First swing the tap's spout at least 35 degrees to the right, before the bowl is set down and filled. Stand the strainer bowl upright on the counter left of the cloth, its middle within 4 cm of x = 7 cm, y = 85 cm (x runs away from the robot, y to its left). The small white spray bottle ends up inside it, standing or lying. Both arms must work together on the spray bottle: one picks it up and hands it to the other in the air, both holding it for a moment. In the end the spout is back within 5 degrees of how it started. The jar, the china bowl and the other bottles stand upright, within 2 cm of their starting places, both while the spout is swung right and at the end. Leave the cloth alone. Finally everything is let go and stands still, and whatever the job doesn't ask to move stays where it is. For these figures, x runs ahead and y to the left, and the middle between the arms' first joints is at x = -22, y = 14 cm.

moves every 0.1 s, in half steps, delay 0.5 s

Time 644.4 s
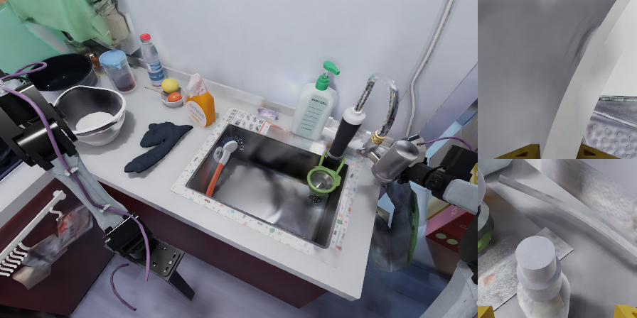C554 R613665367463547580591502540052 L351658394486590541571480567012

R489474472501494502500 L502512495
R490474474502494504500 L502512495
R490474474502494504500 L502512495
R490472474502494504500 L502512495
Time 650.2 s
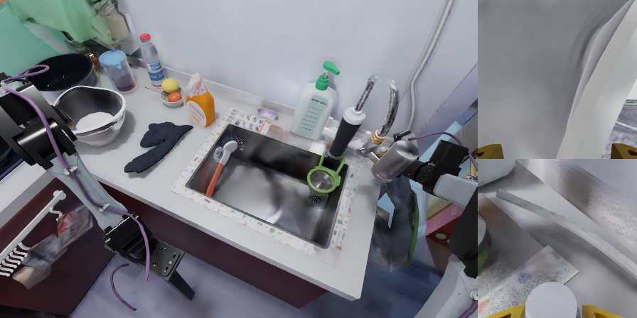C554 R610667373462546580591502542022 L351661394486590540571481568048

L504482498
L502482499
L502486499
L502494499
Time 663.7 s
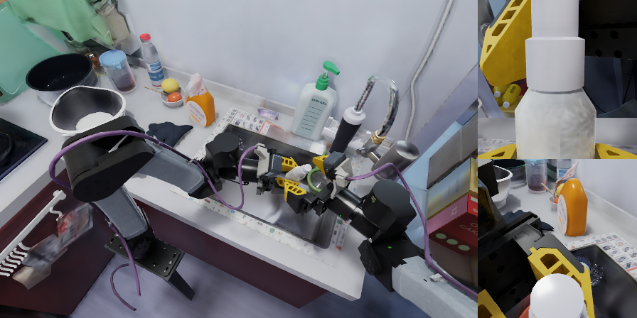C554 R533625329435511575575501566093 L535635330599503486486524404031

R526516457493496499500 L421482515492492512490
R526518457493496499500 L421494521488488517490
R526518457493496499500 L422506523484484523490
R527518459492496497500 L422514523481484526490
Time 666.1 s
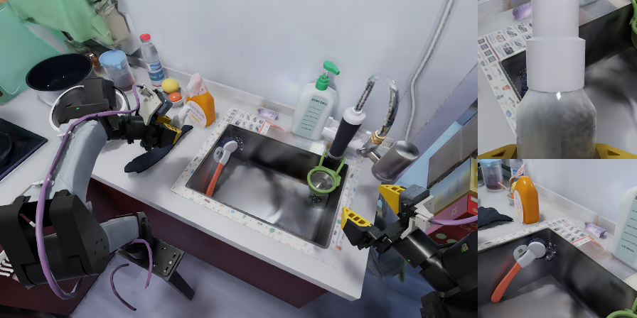C554 R562618308452513587588501548093 L457628366572552546555497417031

R522492472497504497500 L424492531485478511490
R522494472495504498500 L422492532485476511490
R521494473495502498500 L422494532484474509490
R520492476497502499500 L424496531485474507490
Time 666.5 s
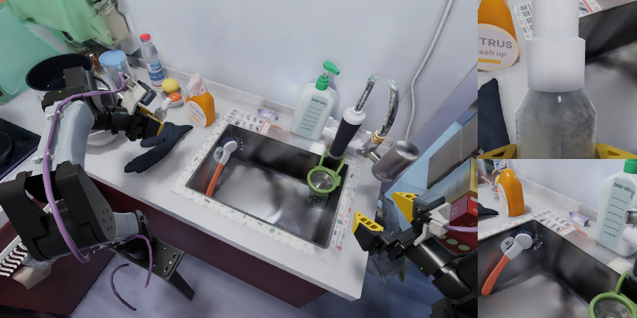C554 R567619306458515590591503542093 L444628372561561551567495426031

R519492480497502499500 L423496533485470505490
R518494483497504499500 L421498534483470506490
R520492491497504499500 L421496534483468506490
R521490497499504498500 L419496535485468505490
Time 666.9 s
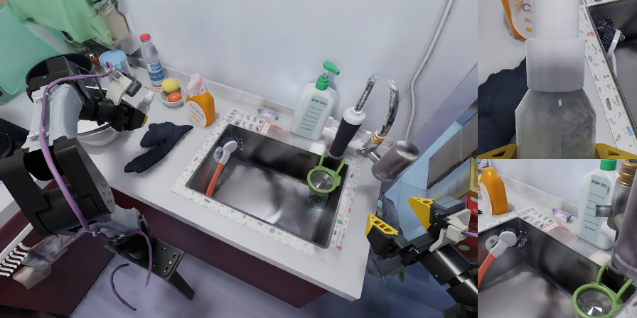C554 R574617303465517592594502535093 L431628378549569554577495436031

R519494509497504499500 L418500533484466503490
R520496515497504499500 L418500533484466503490
R518496520499504498500 L417502536484466503490
R520490524503506497500 L419500535484466503490
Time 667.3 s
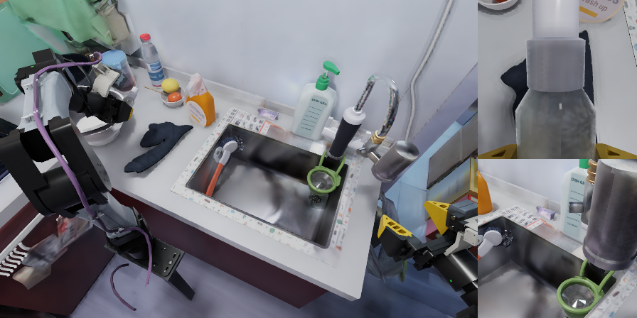C554 R579616301471518594596502529093 L418629384537575555586495449031

R521484530506508495500 L417502534484466503490
R518480534506508495500 L418502531482464504490
R517478536508508494500 L417506530482464504490
R518478538508508494500 L417508530481464502490
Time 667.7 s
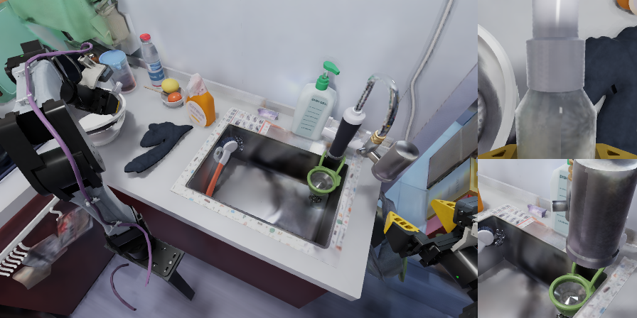C554 R582616303474520594597504526093 L405630391525580554593495464031

R515478537508508494500 L420520528481466502490
R511476539509508496500 L422530527479466503490
R509476538509506496500 L432548520478470501490
R505476540509506496500 L440558519480472500490
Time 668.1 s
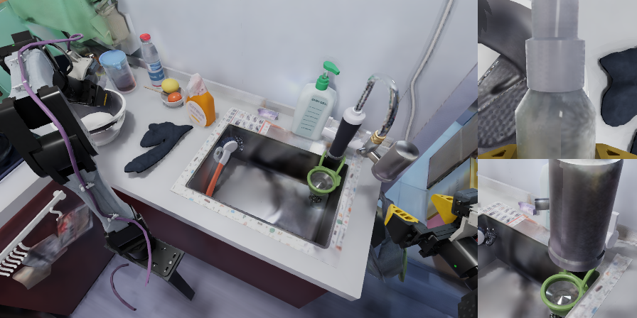C554 R585618307476522595597504523093 L393631398514584552598496480031

R505476540509506496500 L455570512483478501490
R501478541509506496500 L463576510485484500490
R501478539509504496500 L472578515488490503490
R501478539511504495500 L479588516490494502490
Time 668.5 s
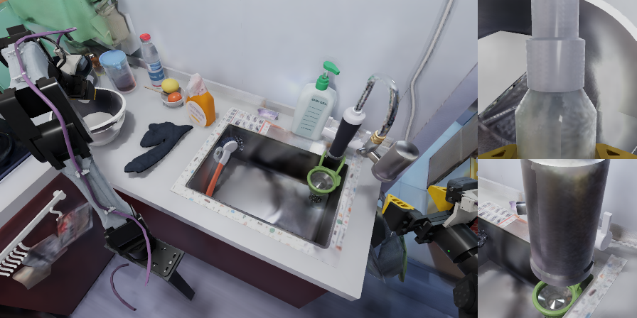C554 R587619313478523595598505521093 L380635404503589546600498497031

R501478539511504495500 L485598516492496502490
R501478539512504497500 L490598516494498501490
R503474530510504498500 L490568516
R503472525510504498500 L490558520499500503490
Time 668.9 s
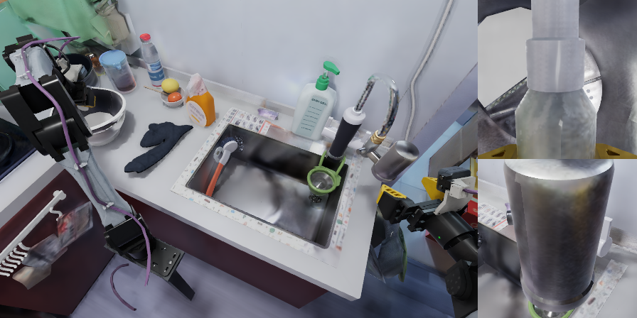C554 R586620318479524595598504520093 L375644406500593538600498506031

R500470524512504497500 L492552521500500504490
R498476525510502498500 L495558518
R500478520508502498500 L500554513496500502490
R503478516508502498500 L501548513
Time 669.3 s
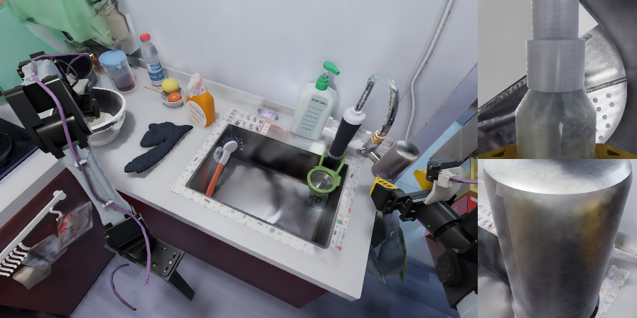C554 R585622325479524595598504520093 L373659406499595531600498509031

R502474514510502498500 L500540513498500501490
R500476515510502498500 L500536513
R500478513508502498500 L501538511
R500476513508502498500 L502538510496502500490
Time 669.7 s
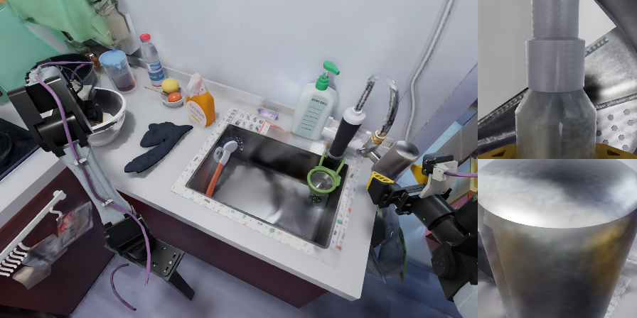C554 R584622328480524595598503520093 L372666407498595530600499510031

R499476512508500498500 L503538507
R499476512508500498500 L503538507
R501478511508500498500 L502530510
R500478509508500498500 L503524507
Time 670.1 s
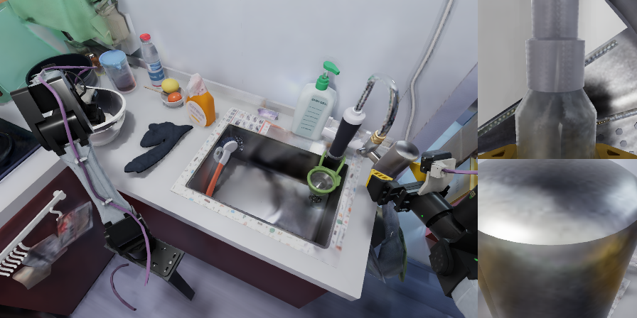C554 R585622329480523595598503520093 L372669408497595530599500510031

R501478506508502498500 L503522507
R501478506508502498500 L504520505
R500478504508500498500 L504520505
R500480504506500499500 L504520505
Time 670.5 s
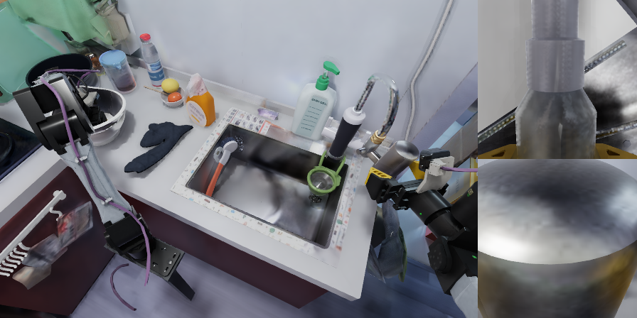C554 R584622331480523595598503520093 L372673408498596529599500510031

R501486502 L505518502
R501492502 L503510501
L503510501
L502510499
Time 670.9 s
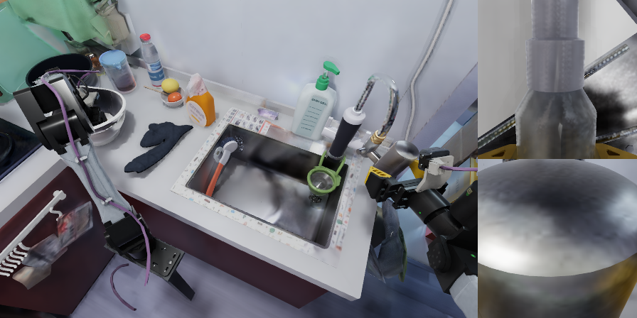C554 R584622331480523595598503519093 L371673409497596529599500510031

L502510499
L502510499
L502510499
R500502500500500500462 L502510499497500499516
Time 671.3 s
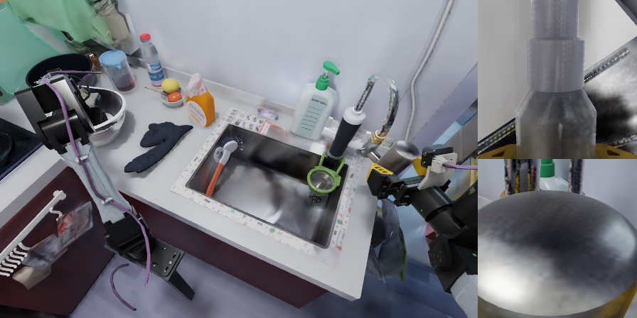C554 R585619332481520596598502519093 L372675409497596529600500510031

R500502500500500500462 L502510499497500499516
R500502500500500500481 L502510499497500499514
L503504497
L503504497
L503504497
L503504497
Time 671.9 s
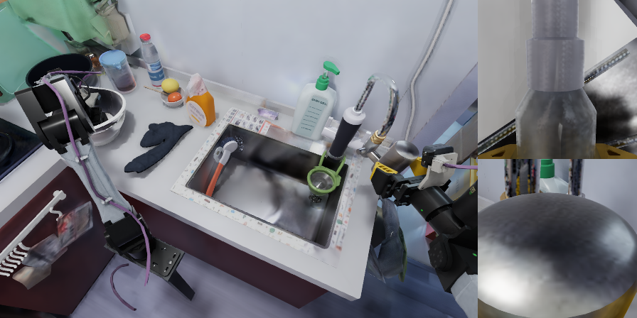C554 R585619332481520596598502520065 L372675410497596529600500509038

L503502497
R482502499500508500500 L502476495
R464502499498514501500 L504450494499500498500
R449502499498520501500 L503422492
R447502494500524500500 L501394493504500498500
R455508494498528501500 L499376489509498500500
R463514497496532500500 L503368479511498499500
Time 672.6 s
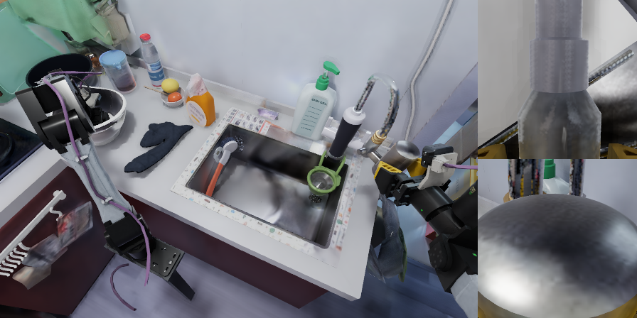C554 R584619332481520596598501519056 L372675410497596529600500509045

R470514501496536500500 L509358467515498500500
R471514504497536499500 L510338465525500502500
R491512504497530499500 L506352475526500503500
R492508510498530501500 L508360465528500503500
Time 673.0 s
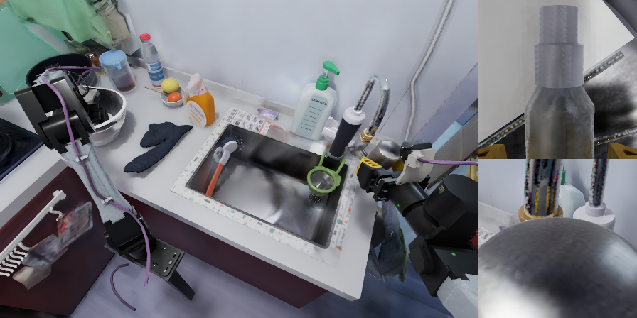C554 R574617334486519597599501514056 L371671410498596528600500509045

R487498515501532502500 L513378457524500500500
R471492522503534501500 L518380448525502497500
R465490525503532501500 L516368449529502500500
R485490516503526501500 L513382461527504501500
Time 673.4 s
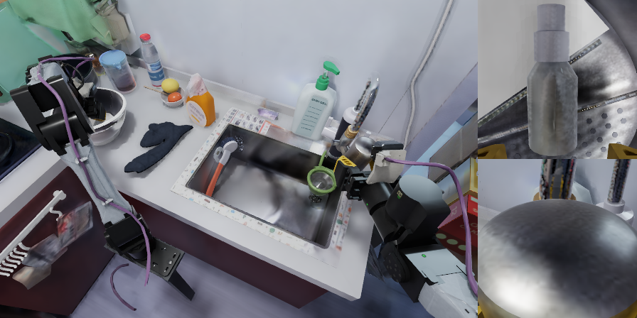C554 R564619334496520598600500504056 L373660408497595531600500510045

R493490514504526500500 L516388464525506502500
R498490514504524500500 L520402467522506501500
R489492518503522501500 L520408462520506500500
R491492513503518501500 L519412465521506502500
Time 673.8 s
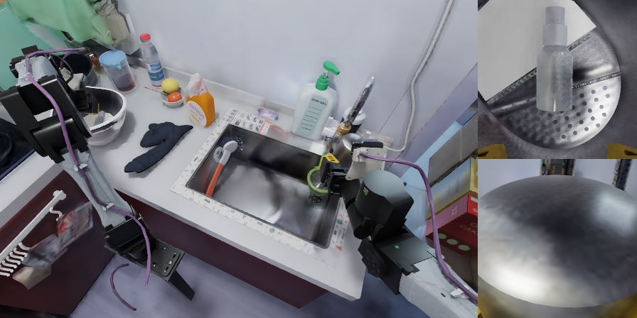C554 R558620337508522597600499492056 L373649403496593538599499511045

R493494508503514501500 L518412467521506502500
R496494506502512499500 L516416468519506502500
R494496507500510500500 L515420471519506502500
R493496508500508500500 L515422471517506503500
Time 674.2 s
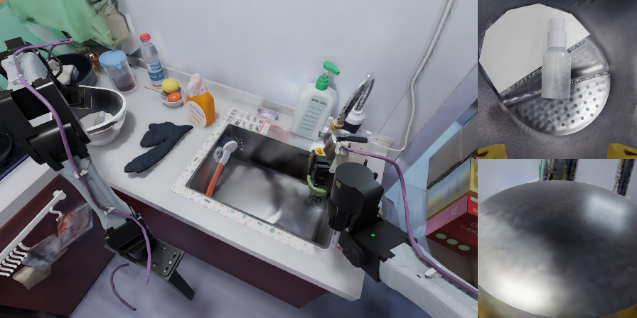C554 R554620340518521596598499482056 L374640400495589545599499512045

R492498506500508500500 L517422470517504503500
R492500506499508498500 L518424472517506503500
R490502507499508498500 L517424470517504503500
R493502503 L516430473514504502500
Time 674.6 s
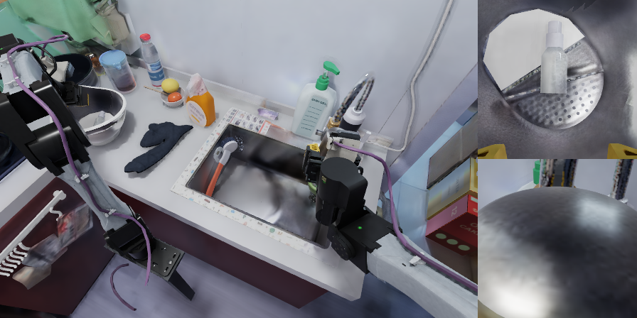C554 R552620342523520595597499476056 L374636398496587549599498512045

R496500502 L516436473512504503500
L515440475512506503500
L516440477512506503500
L514440478512506503500
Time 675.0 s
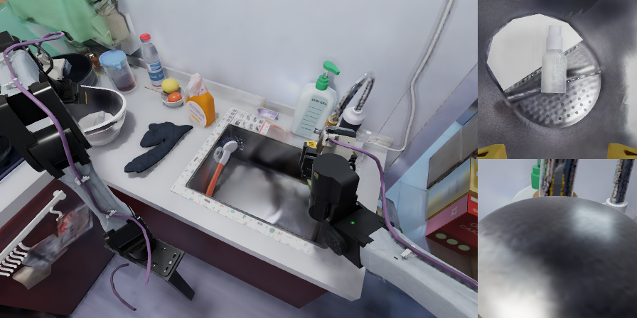C554 R550619343527519594596499473056 L374633397495586551599498512045

R500504500 L514440478512504503500
R500504500 L513442481512504503500
R499504498 L510456489511504504500
R499504498 L506476495505502502500
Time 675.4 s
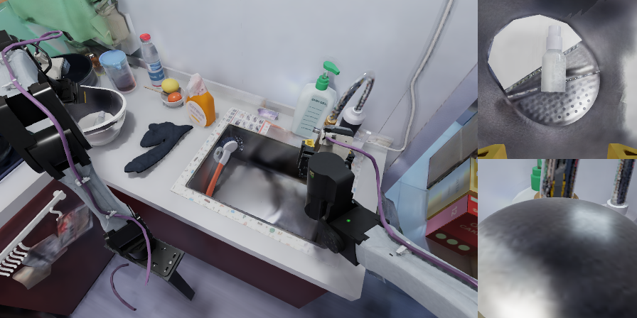C554 R550619344528519594596500472055 L375632397495586551599498512045

R499504498 L503494501
R499506498
R499506498 L497502503
R499506498 L495502504
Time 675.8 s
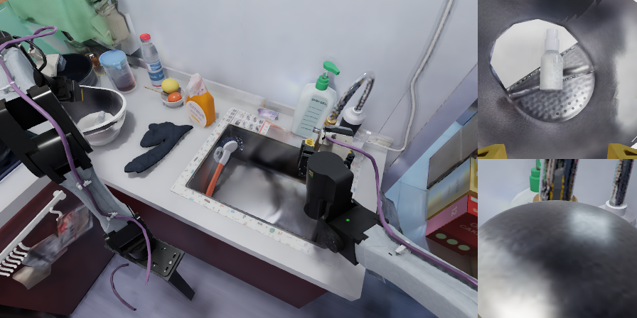C554 R550619344529519594596500471055 L376626394496583555599498510045

R500506500 L495502504
R500504500 L495502504
R500504500 L495502504
L495502504
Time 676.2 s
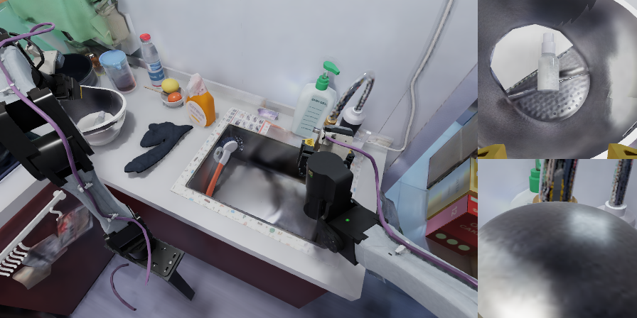C554 R550618344529519594596500471055 L377624393496583556600499509045

L495502504
L497502503
L497504503
L496504502
L498504501
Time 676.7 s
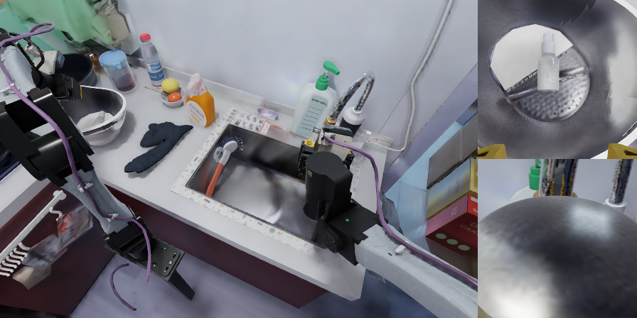C554 R550619344529519594596499471055 L377624393496583556600499509045

hold
hold
hold
R500500500500500500529
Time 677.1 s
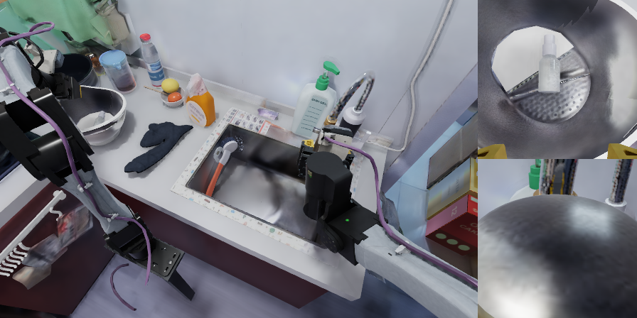C554 R550619344529519594596499471055 L377624394496582557600499509045

R500500500500500500529
R500500500500500500515
hold
hold
hold
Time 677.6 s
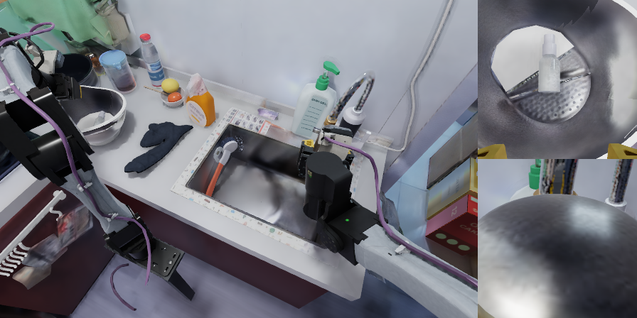C554 R550619344529519594596499471062 L377624394496583556600499509045

R493496479
R486492456
R483488435
R491482418
R502484413500508500500
R506492413499510498500
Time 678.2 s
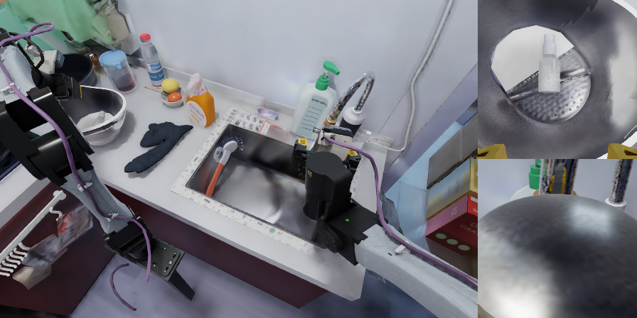C554 R549619344529520594596499471084 L377624394496583556600499509045

R515504438497510497500
R518508443496510495500
R520508447496512495500
R513508443497510495500
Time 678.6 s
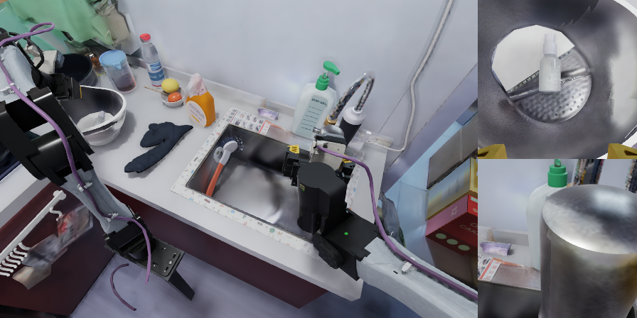C554 R544617338525519595597499475084 L376624394496583556600499510045

R518506452498510496500
R521508459498510496500
R523508465498510496500
R519508465498508496500
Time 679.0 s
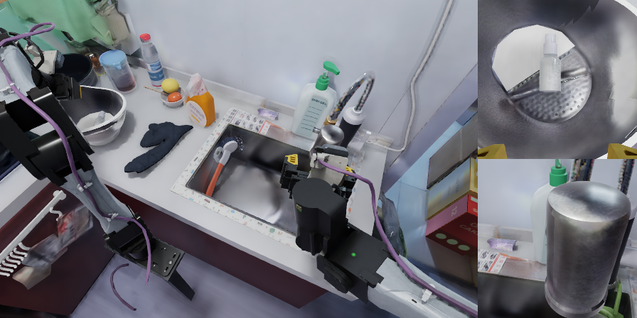C554 R541614327525519595597501475084 L376624394495583556600499510045

R520504467498508496500
R520504467500508496500
R519502469500508496500
R520500471501508497500
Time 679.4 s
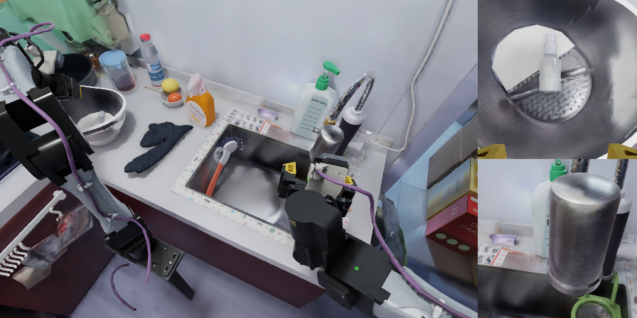C554 R539613323525519595597501475084 L376624394495583556600499510045

R522502477500508496500
R523502483501508497500
R522500485501508497500
R523500487501508497500
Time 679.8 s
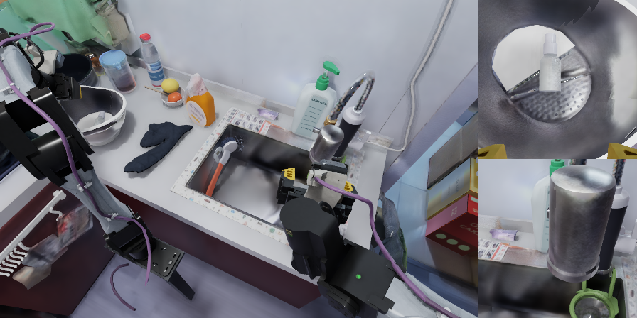C554 R538613319525520595597500474084 L376624394495583556600499510045

R521500488501506497500
R521498488501506497500
R517500490
R512506492
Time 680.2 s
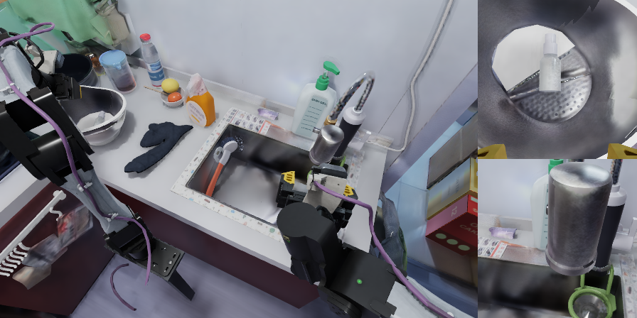C554 R538613317526520595597499474084 L376624394495583556600499510045

R506510495
R501508497
hold
hold
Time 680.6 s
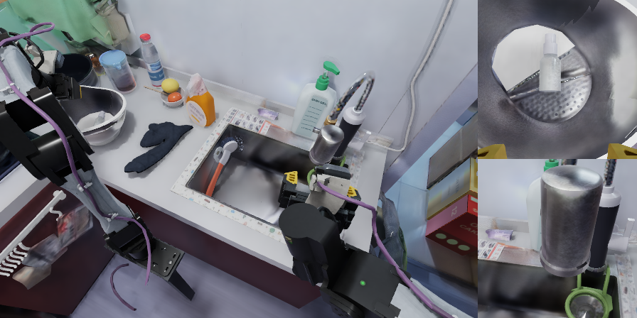C554 R540612316527520594596500472084 L376624394495583556600499510045

hold
hold
hold
hold
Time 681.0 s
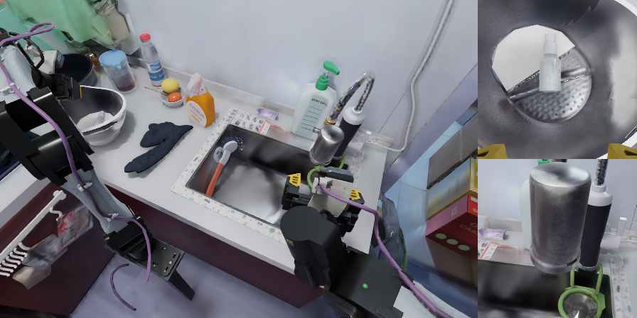C554 R541613315529520594596498471084 L376624394495583556600499510045

hold
hold
hold
hold
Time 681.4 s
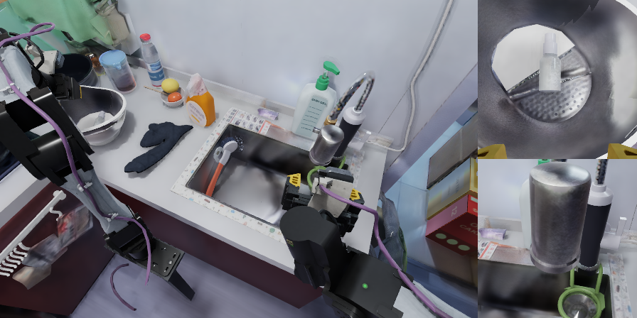C554 R541613315529520594596498471084 L376624394496583556600499510045

hold
hold
hold
hold
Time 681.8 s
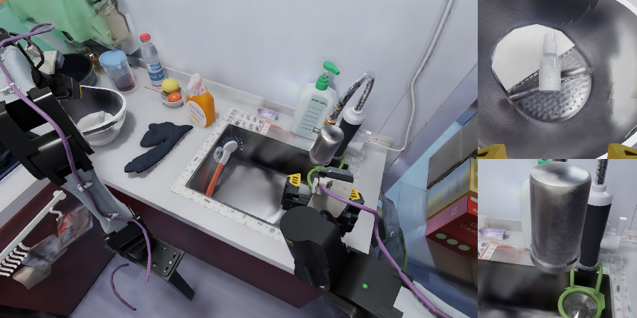C554 R541613315529520594596498471084 L376624394496583556600499510045

done
